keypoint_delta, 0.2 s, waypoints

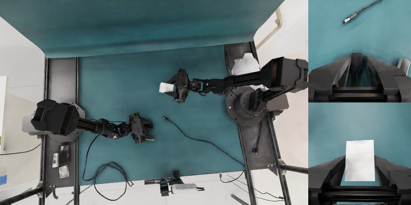R 60 918 279, -81 57 14, 16 -1 99, 42. L -30 994 96, 77 61 21, 25 2 -97, 23. Camera 1007, -1 98 22, 100 1 0

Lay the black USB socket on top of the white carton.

R500500500502500510498501490 L500497500500498505502499496
